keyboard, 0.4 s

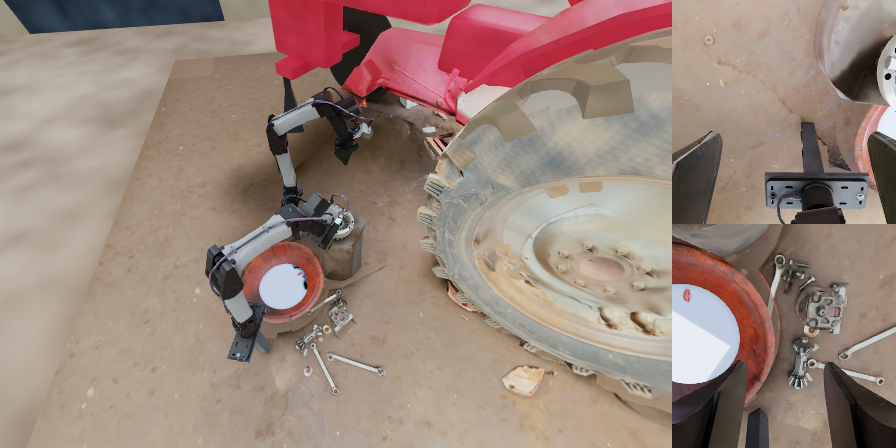R -46 840 544, 42 85 33, 73 -9 -68, 46. L 48 740 925, 48 87 -7, -15 0 -99, 87. Camera 1354, 0 80 60, 100 0 0

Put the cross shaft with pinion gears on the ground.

R> d7 f18 w54 k1 q7 l1 x1
